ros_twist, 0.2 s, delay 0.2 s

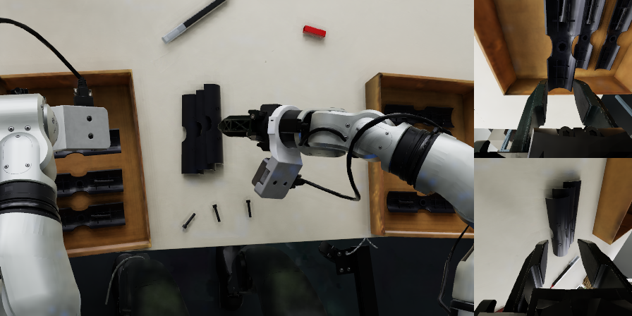R 309 50 52, 15 53 -83, 2 84 54, 39. L 276 312 85, 0 1 -100, -100 -9 0, 32. Camera 161 223 847, 13 -21 -97, -2 -98 21

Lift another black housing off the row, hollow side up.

right_twist: {linear: {x: -0.001, y: -0.002, z: 0.002}, angular: {x: 0.00, y: 0.00, z: 0.00}}
right_gripper: {position: 0.039}
left_twist: {linear: {x: 0.002, y: -0.001, z: -0.001}, angular: {x: 0.00, y: 0.00, z: 0.00}}
left_gripper: {position: 0.021}
